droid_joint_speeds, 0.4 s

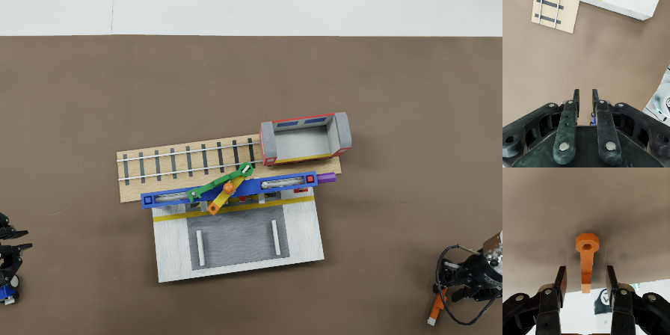R joints 73 -50 -88 -142 -33 95 46, 286 -457 24, -52 25 -81, -44 -90 1, 43. L joints 89 66 -127 -125 49 78 21, 419 403 262, 1 0 -100, -92 -39 -1, 20. Camera 454 15 873, 15 -1 -99, 0 -100 1

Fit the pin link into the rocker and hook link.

[0.00, 0.01, 0.00, 0.00, 0.01, 0.01, -0.01, 0.52, 0.01, -0.01, 0.00, 0.00, 0.00, 0.01, 0.00, 0.77]
